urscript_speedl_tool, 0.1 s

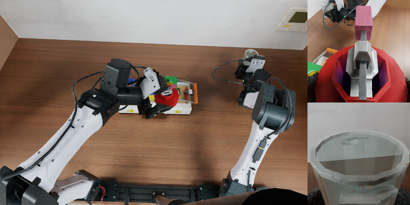R 469 756 603, 18 13 98, 98 0 -18, 62. L 48 563 306, 88 43 21, 24 -1 -97, 79. Camera 836, 2 89 45, 100 -2 0

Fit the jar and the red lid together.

speedl(in_tool([0.016, -0.091, -0.127, 0.33, -0.07, -0.05]), a=5) # right
rq_move(193) # right
speedl(in_tool([0.000, 0.000, 0.000, 0.00, 0.00, 0.00]), a=5) # left
rq_move(147) # left
